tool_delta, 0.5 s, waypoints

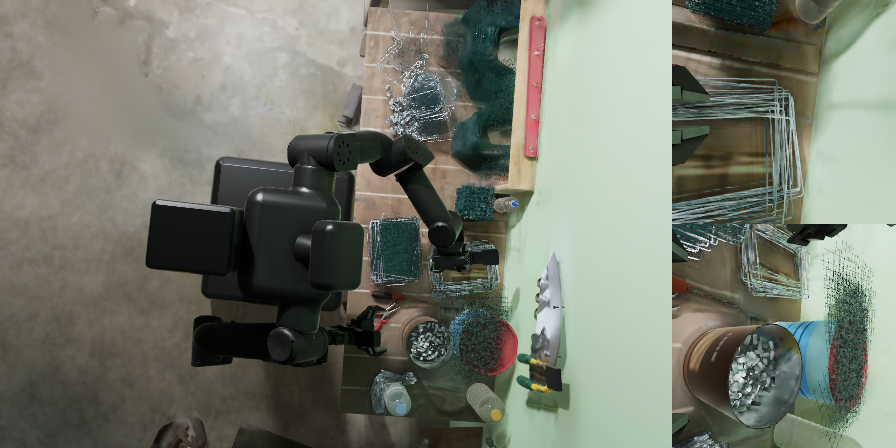R 176 1922 -309, 82 58 0, 1 -1 -100, 107. L 422 2003 -90, 38 93 2, 6 0 -100, 21. Camera 2085, 1 100 0, 100 -1 0

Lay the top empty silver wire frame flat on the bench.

L498502507496500508499
